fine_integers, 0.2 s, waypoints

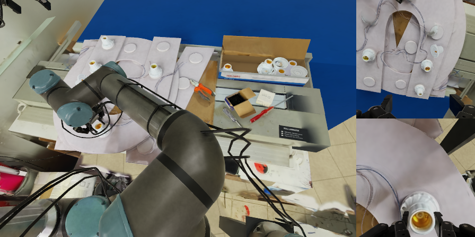R 323 451 92, 0 -1 -100, -92 40 0, 42. L 521 526 484, 41 9 -91, -22 98 0, 88. Camera 78 -7 752, 44 15 -89, 17 -98 -8
32255,45109,9181,17165,-26213,57,4186,52109,52625,48392,-3011,26941,661,8752

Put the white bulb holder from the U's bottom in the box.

32339,45222,11423,17192,-26264,-39,129,52105,52623,48394,-3025,26934,666,8760
